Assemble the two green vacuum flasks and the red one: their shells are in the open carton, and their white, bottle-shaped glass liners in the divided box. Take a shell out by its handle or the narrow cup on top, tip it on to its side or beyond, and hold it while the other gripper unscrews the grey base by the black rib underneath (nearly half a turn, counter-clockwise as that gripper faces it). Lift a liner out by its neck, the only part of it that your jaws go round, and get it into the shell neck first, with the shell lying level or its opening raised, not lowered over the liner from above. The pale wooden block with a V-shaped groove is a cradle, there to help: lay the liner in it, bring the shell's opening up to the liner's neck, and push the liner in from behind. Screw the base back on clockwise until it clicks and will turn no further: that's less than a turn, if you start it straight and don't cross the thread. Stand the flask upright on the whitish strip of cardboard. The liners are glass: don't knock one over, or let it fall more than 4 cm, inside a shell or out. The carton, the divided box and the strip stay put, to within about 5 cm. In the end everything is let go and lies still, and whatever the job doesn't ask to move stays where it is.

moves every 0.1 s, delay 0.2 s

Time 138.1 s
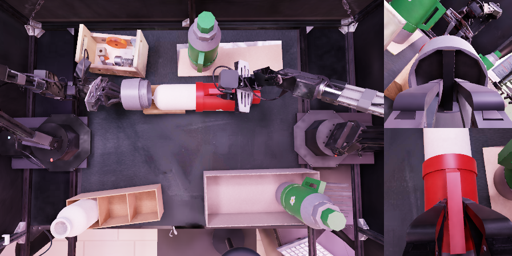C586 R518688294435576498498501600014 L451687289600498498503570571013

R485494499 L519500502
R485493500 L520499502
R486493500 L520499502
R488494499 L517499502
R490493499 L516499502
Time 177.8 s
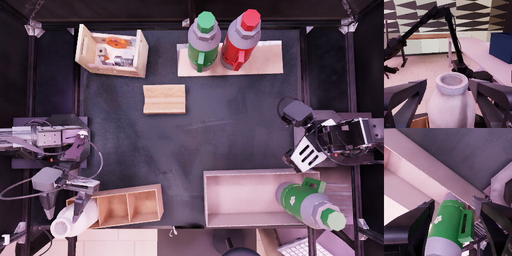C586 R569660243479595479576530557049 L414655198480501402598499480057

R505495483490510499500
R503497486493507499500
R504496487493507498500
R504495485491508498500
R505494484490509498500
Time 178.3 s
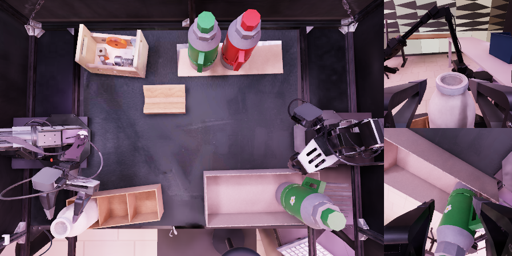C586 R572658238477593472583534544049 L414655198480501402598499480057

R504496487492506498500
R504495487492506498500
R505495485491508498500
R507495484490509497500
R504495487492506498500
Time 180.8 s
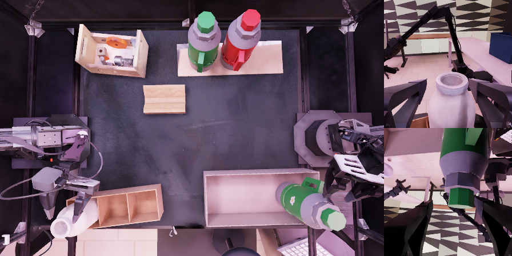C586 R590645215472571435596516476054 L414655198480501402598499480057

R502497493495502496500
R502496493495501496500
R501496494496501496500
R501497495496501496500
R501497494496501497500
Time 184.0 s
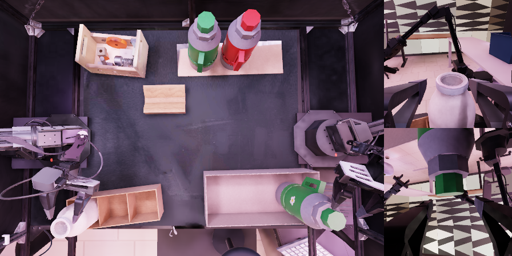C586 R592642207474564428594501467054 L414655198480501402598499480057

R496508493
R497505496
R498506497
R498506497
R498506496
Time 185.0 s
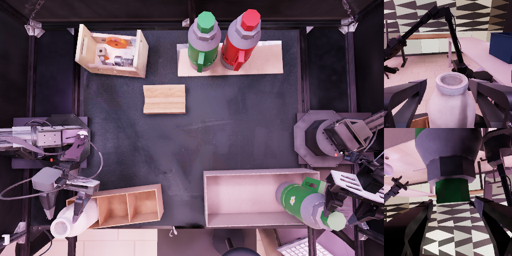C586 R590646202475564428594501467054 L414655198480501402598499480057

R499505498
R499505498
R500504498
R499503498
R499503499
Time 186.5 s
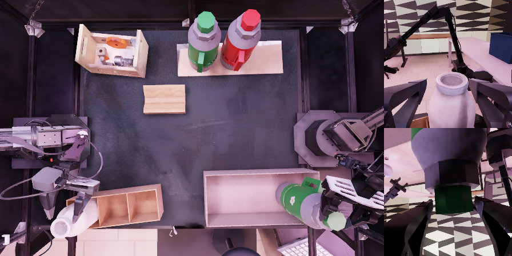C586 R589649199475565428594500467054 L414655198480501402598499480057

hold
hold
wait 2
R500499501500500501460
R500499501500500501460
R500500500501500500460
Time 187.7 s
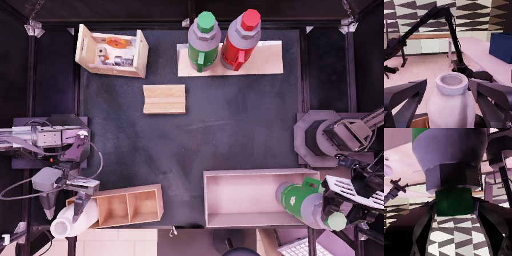C586 R589649199475565428595501468043 L414655198480501402598499480057

R499490499499488500490
R497491500498484499490
R499492498498481499490
R501492497497479498490
R502492497497477498490
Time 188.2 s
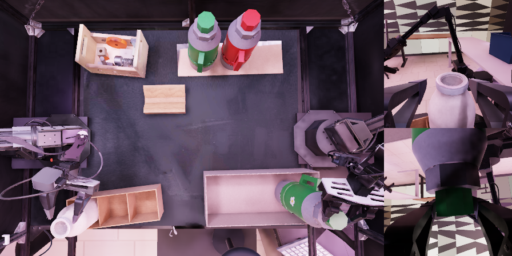C586 R590648201489567426599503487043 L414655198480501402598499480057

R500493498497478499490
R500493498498478499490
R500494498498482499490
R500496498498485499490
R499498498498492500490
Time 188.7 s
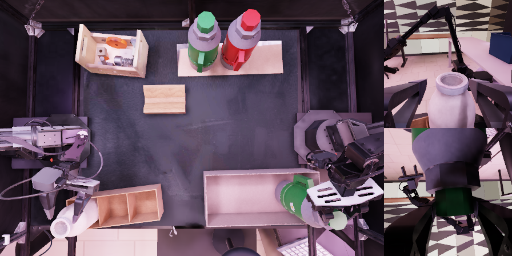C586 R591648201516566427597501523043 L414655198480501402598499480057

R499501498498497500490
hold
hold
hold
hold
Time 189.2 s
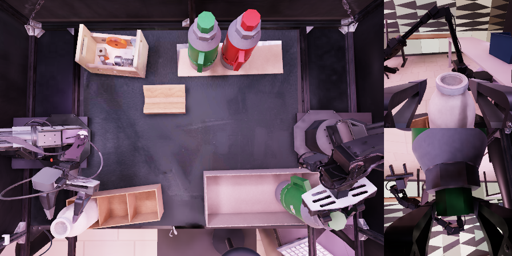C586 R591649201522566428596501529043 L414655198480501402598499480057

R500500499498500500515
R500500500499500500515
R500500500500500500513
hold
hold
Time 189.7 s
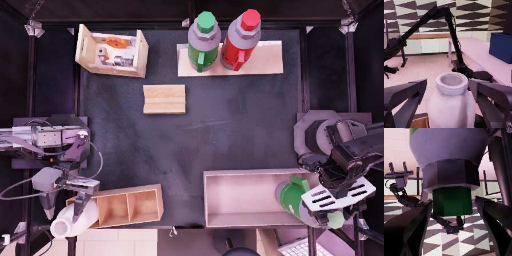C586 R591649201522565427595502530057 L414655198480501402598499480057

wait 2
R498500506
R496499512
R495499516
R496499511
R496501510
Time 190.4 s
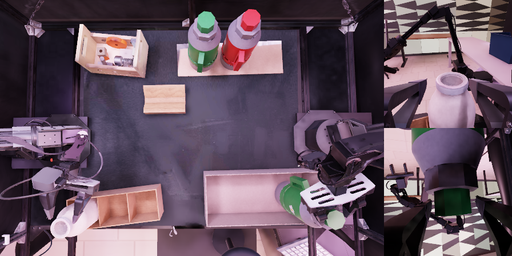C586 R590649204522565427596501529057 L414655198480501402598499480057

R496503511
R495504515
R495506516
R496507515
R496508515
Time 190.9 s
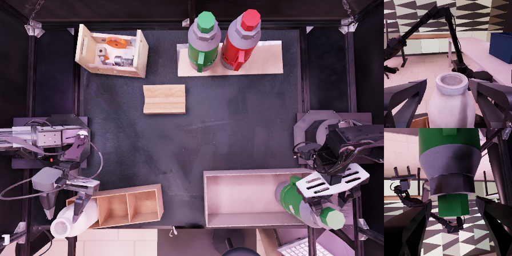C586 R588650209521565427596502529057 L414655198480501402598499480057

R498505510
R498508509500500500493
R499511508500499500493
R498514509500500500495
R498514509
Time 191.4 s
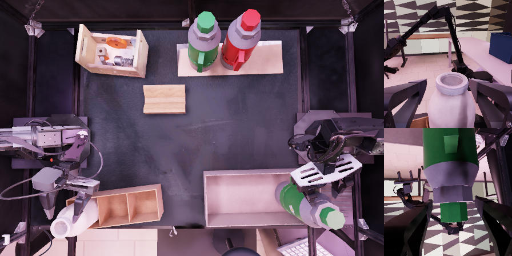C586 R586654214521565427596502529051 L414655198480501402598499480057

R498515509
R498515509
R498515509
R499512508
R499512507500499500493
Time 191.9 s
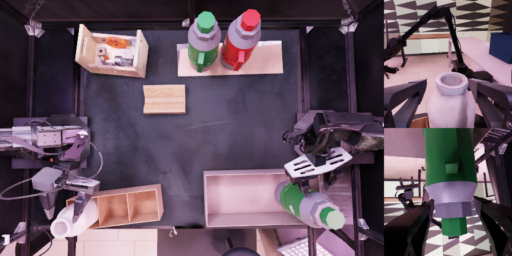C586 R584660218521565427596502529050 L414655198480501402598499480057

R499513506500499500493
R499513505
R500512505
R500511505
R500510504
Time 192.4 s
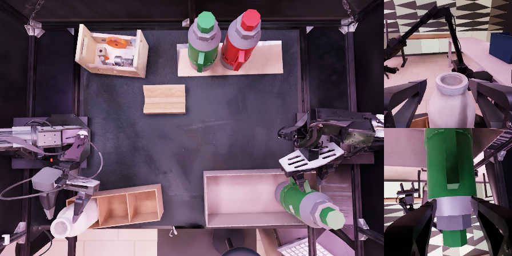C586 R584664220521565427595502530043 L414655198480501402598499480057

R500509504
R500508504
R500507503
R500507503
R501506502
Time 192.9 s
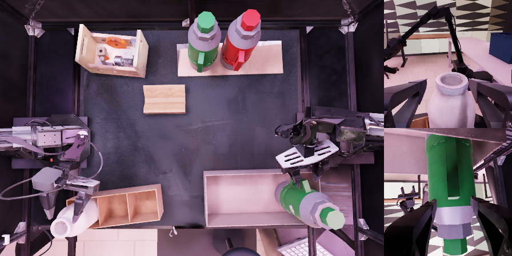C586 R583668222521565427596502529043 L414655198480501402598499480057

R500506502
R501505502
R501505502
R501505502
R501505502
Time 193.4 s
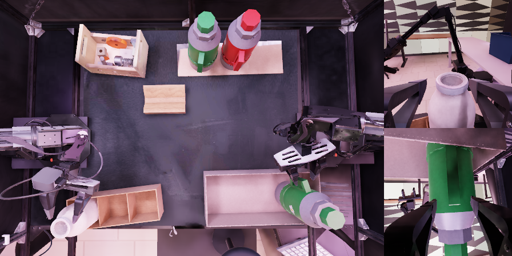C586 R583670223521565427596502529043 L414655198480501402598499480057

R501504502
R501504502
R501505502
R501505502
R501505502
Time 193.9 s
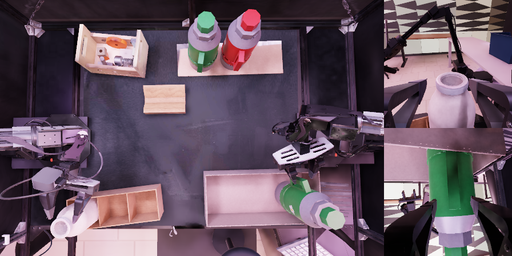C586 R582672224521565427596502529043 L414655198480501402598499480057

R501504502
R501503502
R501502501
hold
R502501500
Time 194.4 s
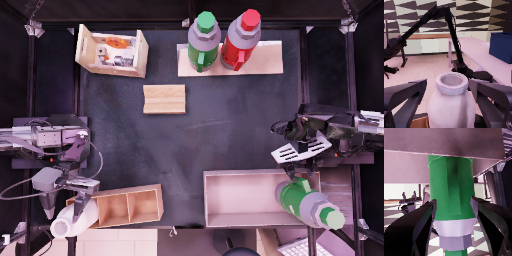C586 R582673224521565427596502529043 L414655198480501402598499480057

R502501500
R502501500
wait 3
R502503496 L498503496
R502506494 L497506492
R502505494 L497505493
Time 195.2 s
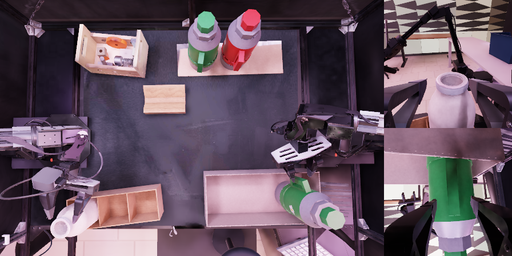C586 R583674224522565427596501529043 L414655198480501402598499480057

R503506493 L497505493
R503506492 L497505492
R503506491 L497505491
R502506492 L497505491
R502505493 L497505492
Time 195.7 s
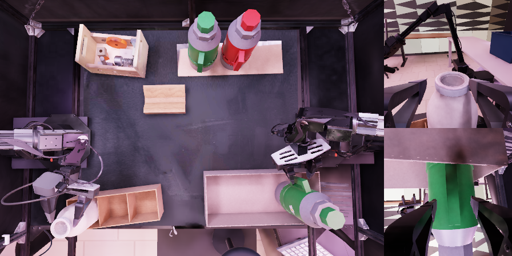C586 R584677222521565427596502529043 L413657194480501402598499480057

R502505493 L497506493
R502503494 L497504495
R502503494 L498503495
R502503494 L498503495
R502504495 L498503495
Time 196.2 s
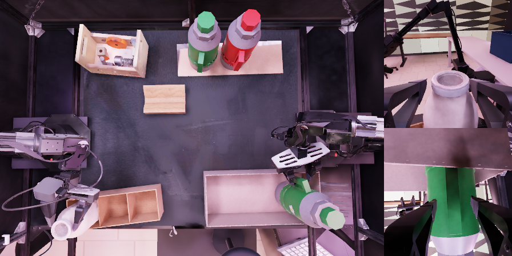C586 R584679220521565427596502529043 L413658192480501402598499480057

R502503495 L498503496
R502503495 L498503496
R501503495 L498503496
R502503495 L498503495
R502503495499498499500 L498503496
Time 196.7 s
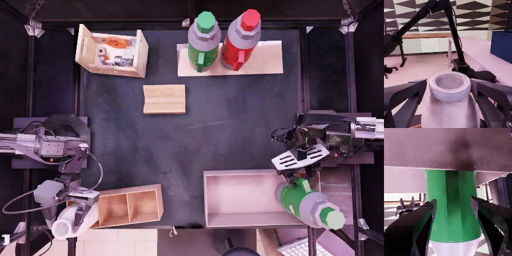C586 R584681219521565427596502529043 L413659190480501402598499480057

R502503495 L498503496
R502503495 L498502496
R502502495 L498502496
R502502496 L498503496
R502502496 L498503496
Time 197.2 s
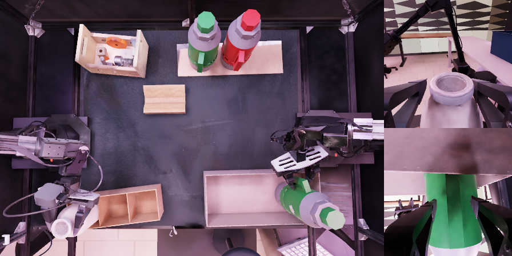C586 R585682218522565427595502530043 L412660188480501402598499480057

R502502496 L498502497
R501501497 L498501499
R501500498 L499501500
R501500498
R501500498
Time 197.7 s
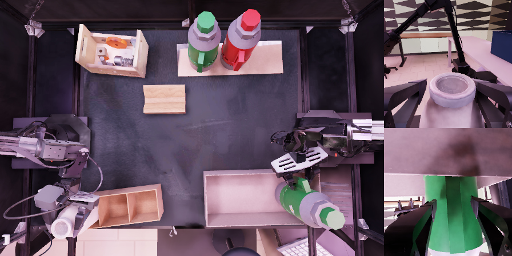C586 R585683217522565427595501530043 L412660187480501402598499480057

R501500498
R501500498
hold
hold
hold
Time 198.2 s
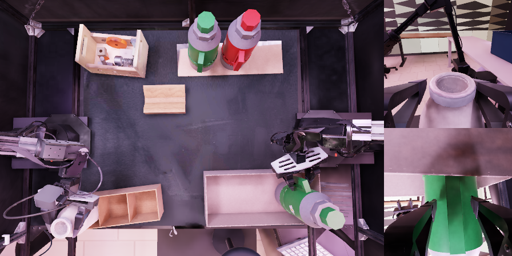C586 R585683217522564427595501530043 L412661187480501402598499480057

hold
R500500500500500500460 L500500500500500501460
R500499500500500500460 L500500500500500501460
R500500500500500500472 L500499500500500500460
R500500500500500501487 L499500500500500500460
R500500500500500500486 L500499500500500500460
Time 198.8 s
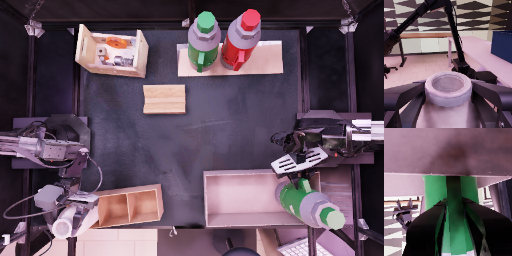C586 R585683217522564427595501530015 L412661187480501402598500480048

R500500500500500500486
R500491500 L500490499
R500481500 L500481499
R499462500 L501462499
R497447500 L502446499
R498435500 L502434499499500497490
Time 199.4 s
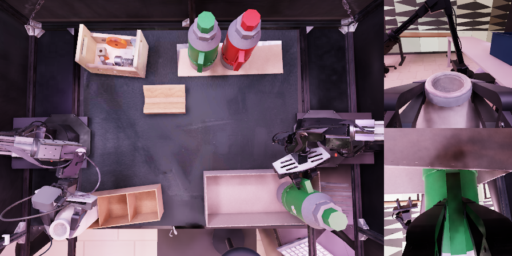C586 R586675217523564427595500530015 L411653187480502402598503480048

R498430500 L502427499498500497490
R497435500501498504490 L503432500497498496490
R494442500502497506490 L504438501497496494490
R491457500504495508490 L508456506496490493490
R489468501505493510490 L512469509495485491490
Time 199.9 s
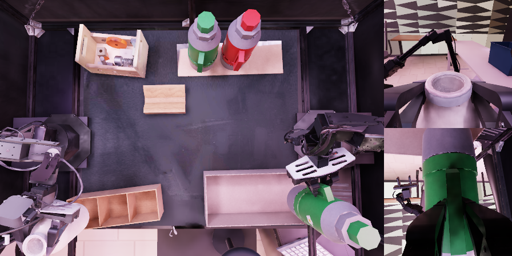C586 R585650217523567429595502532015 L411628187482501402598501482048

R487478502507493511490 L517482512494481491490
R487484503507493511490 L517489513494480491490
R489488502505495509490 L513494510495484494490
R489489502505495509490 L514496511495484494490
R489489502506494510490 L514496512495483493490
